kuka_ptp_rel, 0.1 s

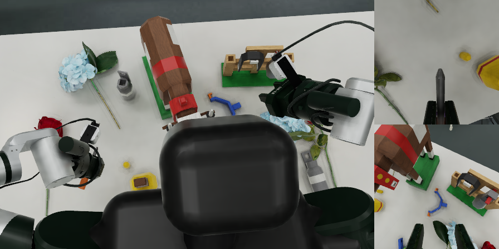R joints -54 -104 61 -138 -56 24 -48, 319 -203 305, 44 45 -78, 58 -80 -14, 39. L joints -58 88 -88 -125 53 42 45, 201 290 134, 3 -10 -99, -41 -91 8, 9. Camera 60 26 1192, 22 -2 -98, -8 -100 0

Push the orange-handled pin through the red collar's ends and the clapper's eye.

R: PTP_REL {A1 1.91, A2 0.50, A3 -1.41, A4 -1.13, A5 8.77, A6 0.38, A7 7.23}
R: GRIP(37.6)
L: PTP_REL {A1 0.51, A2 1.07, A3 3.78, A4 -1.91, A5 1.78, A6 -0.76, A7 0.44}
L: GRIP(0.0)
